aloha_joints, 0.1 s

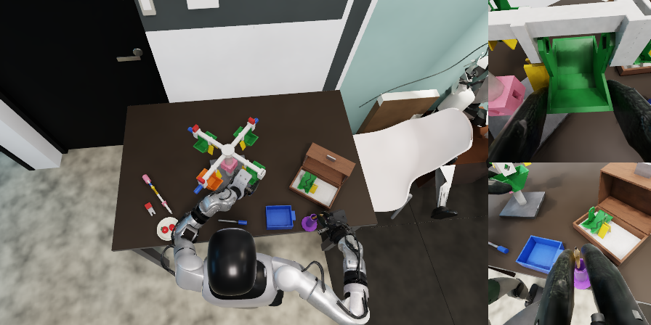R joints 68 -65 -45 -24 67 6 33, 193 -298 188, 80 29 -52, 36 -93 3, 7. L joints -51 23 -35 -9 -64 61 32, 356 -51 159, 69 -52 -50, -61 -79 -1, 52. Camera -102 -7 1198, 45 -2 -89, -4 -100 1
[-0.890, 0.399, -0.607, -0.165, -1.115, 1.065, 0.552, 0.73, 1.194, -1.129, -0.788, -0.416, 1.166, 0.096, 0.567, 0.10]

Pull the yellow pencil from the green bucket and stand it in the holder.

[-0.890, 0.399, -0.607, -0.165, -1.115, 1.065, 0.552, 0.15, 1.135, -1.218, -0.678, -0.394, 1.155, 0.131, 0.472, 0.00]
